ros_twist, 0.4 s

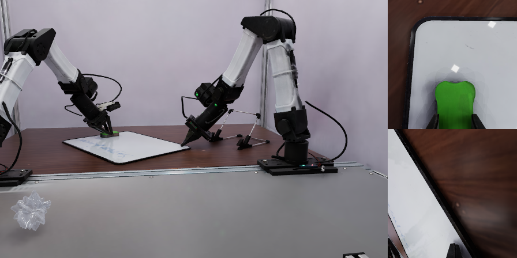R 278 -120 16, 19 66 -73, -15 -71 -68, 0. L 486 159 26, 32 -52 -79, -83 -56 4, 29. Camera -802 14 270, 97 -15 -18, -15 -99 0

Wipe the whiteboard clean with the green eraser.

right_twist: {linear: {x: 0.000, y: 0.000, z: 0.000}, angular: {x: 0.00, y: 0.00, z: 0.00}}
right_gripper: {position: 0.000}
left_twist: {linear: {x: -0.002, y: 0.000, z: 0.000}, angular: {x: 0.00, y: -0.01, z: -0.01}}
left_gripper: {position: 0.000}
